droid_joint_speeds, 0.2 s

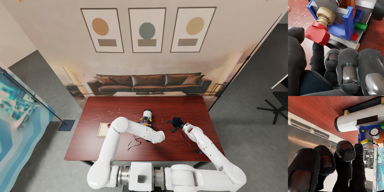R joints -89 -8 69 -110 -29 -18 -9, 413 -246 248, -13 39 -91, -94 -34 -1, 73, tips -77 -109 163, -51 -199 171, -30 -151 102, -14 -149 95, -2 -130 70. L joints -6 -99 31 -91 29 -57 -59, 376 14 182, 57 79 -20, 5 -28 -96, 22, tips -23 140 199, -8 160 188, -1 133 118, 2 131 100, 14 126 83. Camera -71 -30 1282, 63 4 -77, 4 -100 -2

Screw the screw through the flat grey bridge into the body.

[0.00, 0.00, 0.00, 0.00, 0.00, 0.00, 0.00, 0.22, 0.000, 0.000, 0.000, 0.000, 0.000, 0.000, 0.000, 0.000, 0.000, 0.000, 0.000, 0.000, 0.000, 0.000, 0.000, -0.08, -0.20, 0.00, -0.10, -0.29, 0.21, -0.15, 0.73, 0.000, 0.000, 0.000, 0.000, 0.000, 0.000, 0.000, 0.000, 0.000, 0.000, 0.000, 0.000, 0.000, 0.000, 0.000]
